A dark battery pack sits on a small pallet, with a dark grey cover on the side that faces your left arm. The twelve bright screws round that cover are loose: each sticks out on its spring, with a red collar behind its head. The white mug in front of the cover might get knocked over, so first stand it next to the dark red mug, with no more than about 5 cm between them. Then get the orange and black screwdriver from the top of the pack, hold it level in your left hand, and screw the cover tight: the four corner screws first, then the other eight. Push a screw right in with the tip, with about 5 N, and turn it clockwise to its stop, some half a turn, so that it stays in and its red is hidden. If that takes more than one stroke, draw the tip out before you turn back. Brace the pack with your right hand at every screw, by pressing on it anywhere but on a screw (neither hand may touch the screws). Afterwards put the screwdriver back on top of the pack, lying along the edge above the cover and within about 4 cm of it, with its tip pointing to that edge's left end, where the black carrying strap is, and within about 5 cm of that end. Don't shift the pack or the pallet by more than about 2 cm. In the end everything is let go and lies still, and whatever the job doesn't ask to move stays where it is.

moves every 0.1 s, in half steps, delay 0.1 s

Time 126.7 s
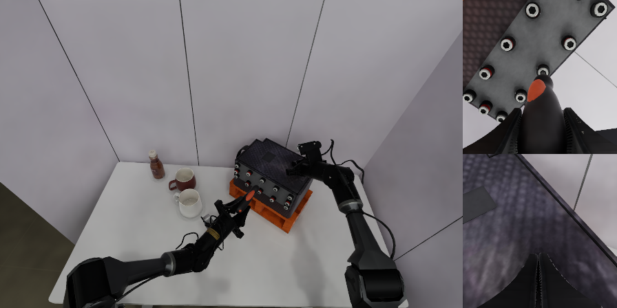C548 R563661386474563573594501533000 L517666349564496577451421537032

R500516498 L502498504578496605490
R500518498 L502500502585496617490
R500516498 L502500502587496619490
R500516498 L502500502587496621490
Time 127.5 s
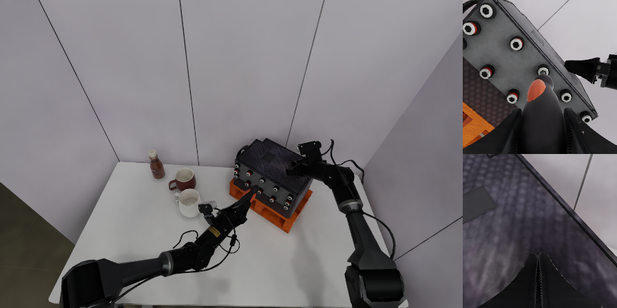C548 R563661386474563573594501533000 L517666349562506578568447450032

R500516498 L500500504585496619490
R500516498 L500500504587496619490
R500518498 L500502504587494619490
R500516498 L500502504587494619490
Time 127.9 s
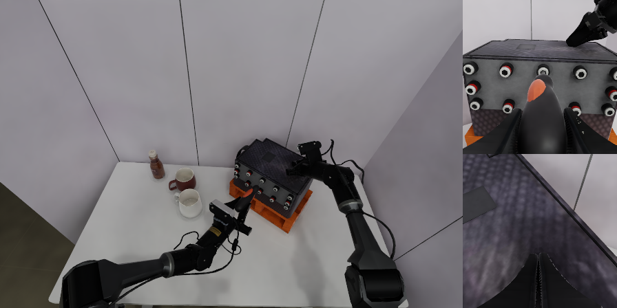C548 R563661386474563573594501533000 L517666349559507581579516441032

R500516498 L500500504587494619490
R500516498 L500500504587494619490
R500516498 L500500504587494619490
R500516498 L500500504589494617490
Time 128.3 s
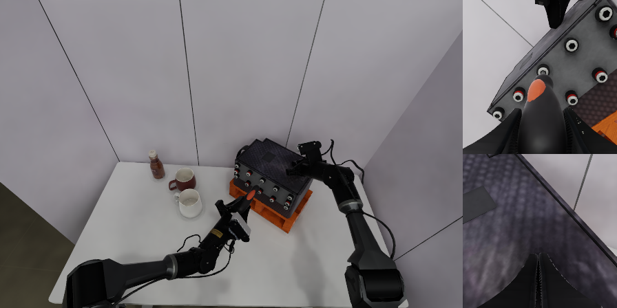C548 R563661386474563573594501533000 L517665349555503584537589472032

R500516498 L498502506561496580490
R500516498 L498502504533498542490
R500516498 L487502487513500515490
R500516498 L476504469506500506490
